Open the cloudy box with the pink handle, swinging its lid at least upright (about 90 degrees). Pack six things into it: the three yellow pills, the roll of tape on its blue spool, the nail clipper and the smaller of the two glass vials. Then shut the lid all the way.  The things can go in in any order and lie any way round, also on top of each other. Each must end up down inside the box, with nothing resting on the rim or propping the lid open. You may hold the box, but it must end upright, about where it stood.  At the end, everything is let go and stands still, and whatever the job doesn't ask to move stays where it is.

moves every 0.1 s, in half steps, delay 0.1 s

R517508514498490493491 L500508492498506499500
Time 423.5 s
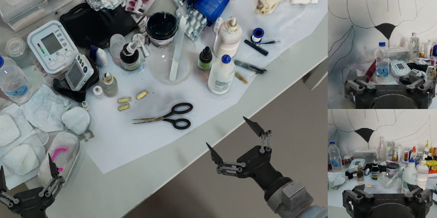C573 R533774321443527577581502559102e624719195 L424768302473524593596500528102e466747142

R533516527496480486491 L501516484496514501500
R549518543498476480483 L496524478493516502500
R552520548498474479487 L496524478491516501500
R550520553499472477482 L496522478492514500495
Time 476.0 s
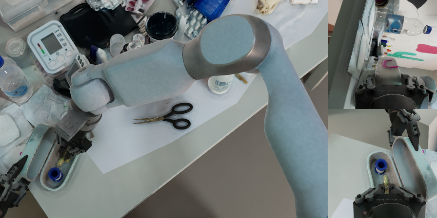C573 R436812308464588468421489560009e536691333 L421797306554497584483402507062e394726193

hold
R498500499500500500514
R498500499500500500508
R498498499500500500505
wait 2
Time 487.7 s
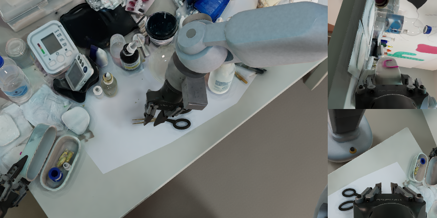C573 R495780323466590474406465501022e598666332 L421797306554497584483402507062e394726193

R569488520494522494500
R567488521494522494500
R566490523494522494500
R568492525495524494500
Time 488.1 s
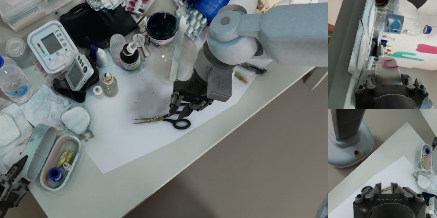C573 R507778327466591475406469516022e610666327 L421797306554497584483402507062e394726193

R565492527495524496500
R565494527493522496500
R566496531493522496500
R563496534493522496500
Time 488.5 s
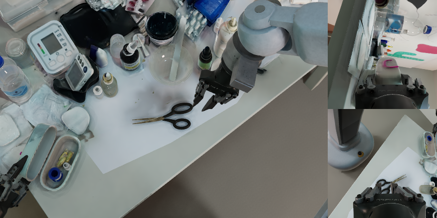C573 R521777332465591477409474533022e622668319 L421797306554497584483402507062e394726193

R562498536494524494500
R563500541494524494500
R563500541495524494500
R560504544495524494500
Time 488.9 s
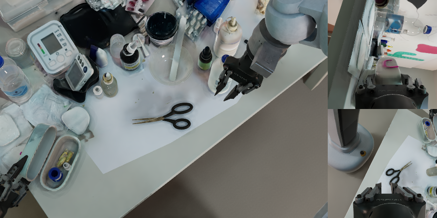C573 R534776339466591478415480548022e630670313 L421797306554497584483402507062e394726193

R557506545493524496500
R558508548493522496500
R558512550494522494500
R555514551494524494500
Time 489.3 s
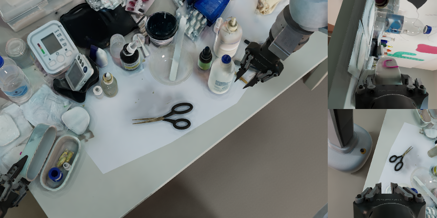C573 R545778347465591479423485562022e634672309 L421797306554497584483402507062e394726193

R555516551494524494500
R553520552494524494500
R550524555494524494500
R550526555494522492500
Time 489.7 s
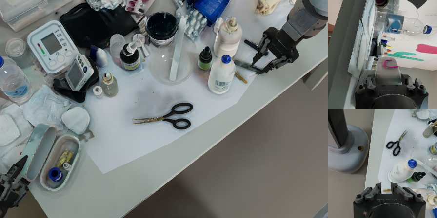C573 R556781359465592480436492576022e633673310 L421797306554497584483402507062e394726193

R547528557494522492500
R543528557494524494500
R543530557494524494500
R540534559492522491500
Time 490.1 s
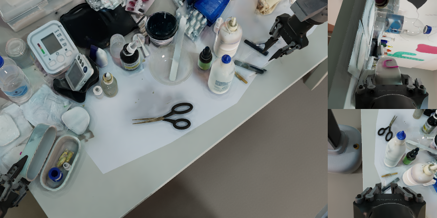C573 R563786369465592481447497585022e629673314 L421797306554497584483402507062e394726193

R538536560492522491500
R536536559494522492500
R534536559494522492500
R528534553495520494500
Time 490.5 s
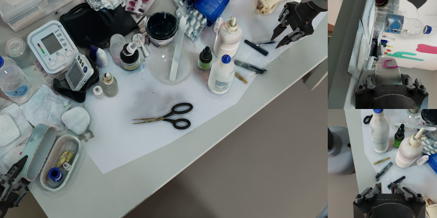C573 R570793382467592481463505593022e620676322 L421797306554497584483402507062e394726193

R524530545495516494500
R520524536495514494500
R511514524499508497500
R508516515499506497500
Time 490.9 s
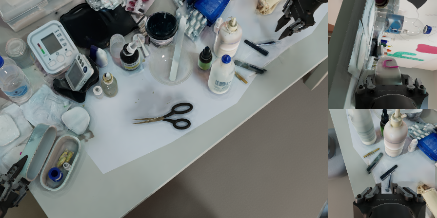C573 R574798389468593482472509596022e614680327 L421797306554497584483402507062e394726193

R505520512499506497500
R503520511499506497500
R503516509
R503514509498504499500
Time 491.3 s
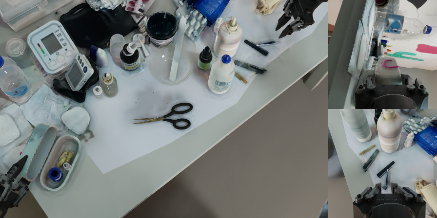C573 R575801391468593483476510597022e611682329 L421797306554497584483402507062e394726193

R501512509498504499500e480504510
R504514508499504497500e480502510
R506512506
R505506504
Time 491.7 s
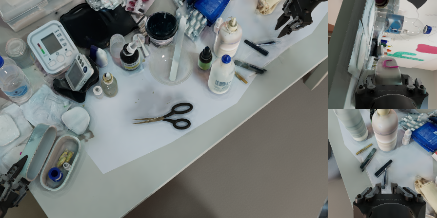C573 R575804392468593482479511597022e608684330 L421797306554497584483402507062e394726193

R502504501
hold
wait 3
R499506497500502500500
R497510497
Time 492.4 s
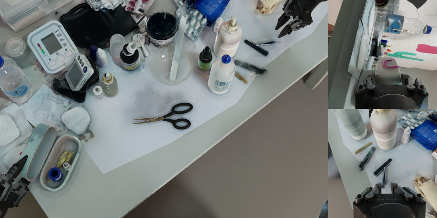C573 R575804393468593483479511597022e608684331 L421797306554497584483402507062e394726193

R496514492
R496516492500502500500
R494514494
R494514492498504499500
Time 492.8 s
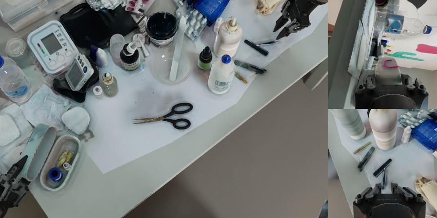C573 R574807392468593483480511597022e608685331 L421797306554497584483402507062e394726193

R495514494
R495514494e487496507
R495514496e485494508
R501512498
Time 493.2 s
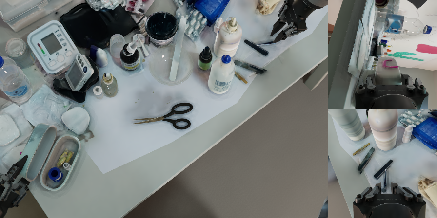C573 R573810391468593483482511598022e606685331 L421797306554497584483402507062e394726193

R498512499
R497514497
R495514496
R494512498
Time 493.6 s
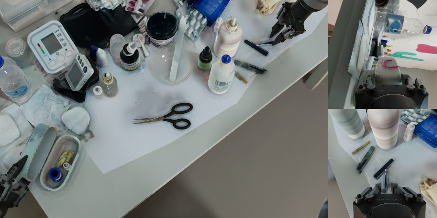C573 R572812390468593483482511598022e605686332 L421797306554497584483402507062e394726193

R496510499
R498508499
R497506501e486494506
R496506501e483494507
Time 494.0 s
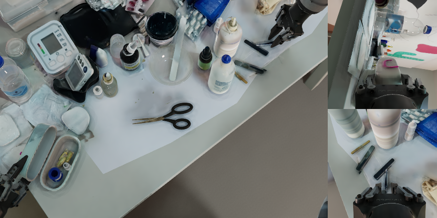C573 R571814390468593483482512598022e604687332 L421797306554497584483402507062e394726193

R502506501
R504508501
R500500500
R500500500
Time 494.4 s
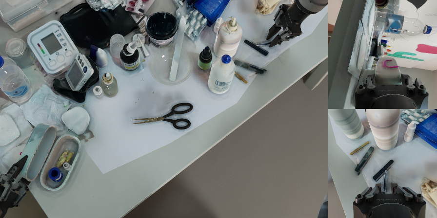C573 R571814390468593483482511598022e602687333 L421797306554497584483402507062e394726193

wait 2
R502502501
R502504501
R503504499500500500477
R501504498500500500477
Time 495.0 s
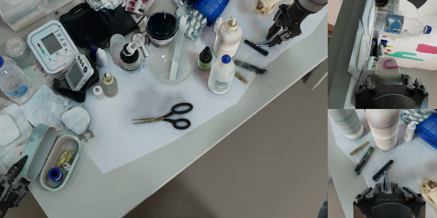C573 R571815390468593483482511598017e602687333 L421797306554497584483402507062e394726193

R501502498500500500487
R501500498500500500493
R501500498500500500493
R501502498500500500493
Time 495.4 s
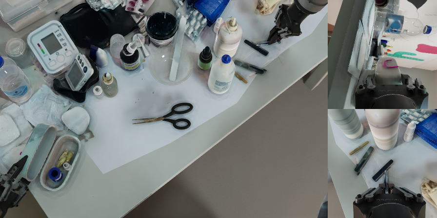C573 R571815390468593483482511598008e602687333 L421797306554497584483402507062e394726193

R506490502
R509478505
R515460513
R518448516
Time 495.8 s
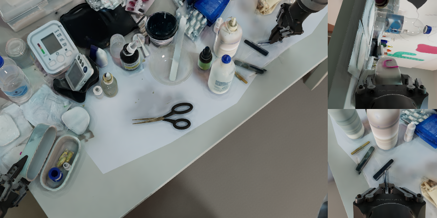C573 R572812391468593483482512598008e603685333 L421797306554497584483402507062e394726193

R513466512
R504488508
hold
hold
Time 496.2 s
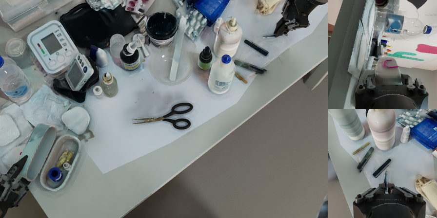C573 R574807392468593483482511598008e605681332 L421797306554497584483402507062e394726193

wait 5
R501480496499498502493
R500462492
R489444463503492503493
R476436430503488505493
R461436410500488506493
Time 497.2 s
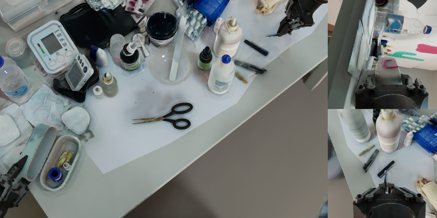C573 R573797386468593483477510597008e612674327 L421797306554497584483402507062e394726193

R455440408500488506493
R454450421500488506493
R458460432500490506493
R462466440501490504493
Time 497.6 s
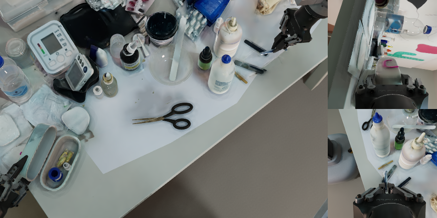C573 R566787370467592481470509595007e623665318 L421797306554497584483402507062e394726193

R462470442503492505493
R455470442503492505493
R456472440501490504493
R452474445501490504493
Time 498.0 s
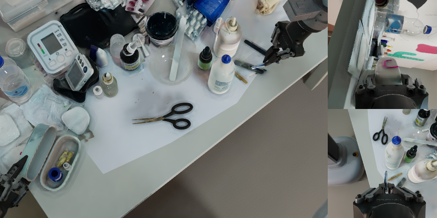C573 R559782360466592480465507593007e628663313 L421797306554497584483402507062e394726193

R450478447501492504493
R450480447501490504493
R447484450501490504493
R442486452503492503493
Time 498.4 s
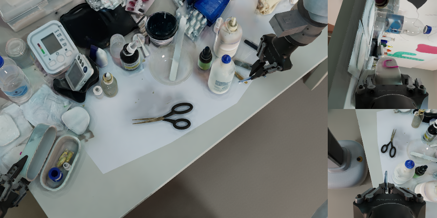C573 R549778349465591479459506591007e629661311 L421797306554497584483402507062e394726193

R439484454503490503493
R437488455501490504493
R435494459501490504493
R438496457501490503493
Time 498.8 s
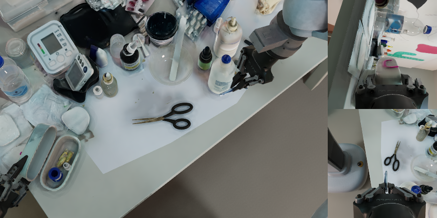C573 R538776342464591478454503589007e627660312 L421797306554497584483402507062e394726193

R437498461501490503493
R434502465501490503493
R435504465499492502493
R433506466499490502493
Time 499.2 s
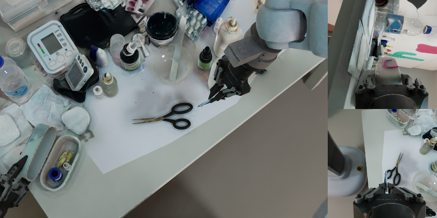C573 R525776335464590477449502586007e619657318 L421797306554497584483402507062e394726193

R431508472501490503493
R433508473501490503493e452506533
R432510475501490503493e450510533
R429512478501492503493
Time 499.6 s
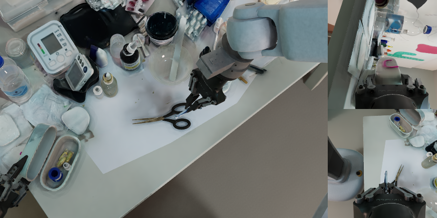C573 R511777329464590475444500583007e609657325 L421797306554497584483402507062e394726193

R431512480501492503493
R432514483501492503493
R431514485501492503493
R431514485501492503493
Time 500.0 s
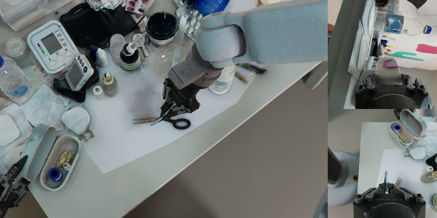C573 R497780326464589474439499580007e596659331 L421797306554497584483402507062e394726193

R429516486503492505493
R428516488503492505493
R431516487501490503493
R428514488501490503493
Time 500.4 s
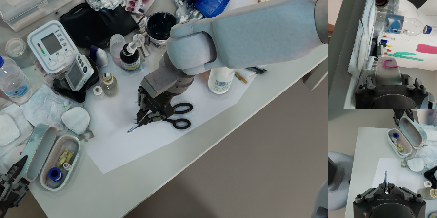C573 R482784322463589473434496575007e581662336 L421797306554497584483402507062e394726193

R428516488501492504493
R428516488501492504493
R429516486501492503493
R427516486501492503493
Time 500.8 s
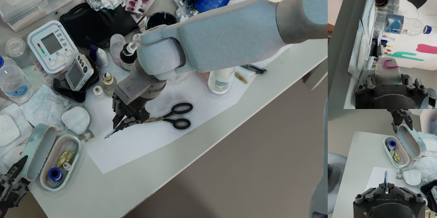C573 R469787320463589472430494572007e570666338 L421797306554497584483402507062e394726193

R429516486501492504493
R429516484501492504493
R429518484501492503493
R430518482501492503493e446542498
